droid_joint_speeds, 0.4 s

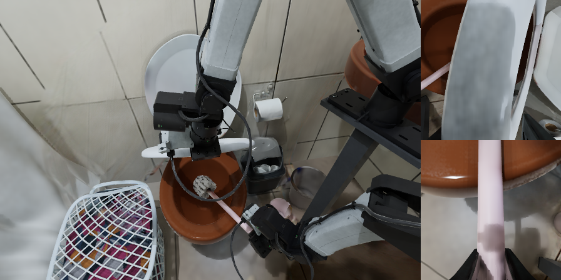R joints 118 207 132 18 9 12, -213 256 394, -11 55 -83, 97 23 2, 20. L joints 152 132 59 -8 22 -14, -294 430 690, 4 40 -91, 26 88 40, 48. Camera -438 69 1122, 30 62 -72, 88 -48 -4

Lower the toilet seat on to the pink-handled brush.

[0.00, 0.00, -0.01, 0.00, 0.00, 0.00, 1.00, 0.24, 0.36, 0.15, 0.05, 0.09, 0.26, 0.45]
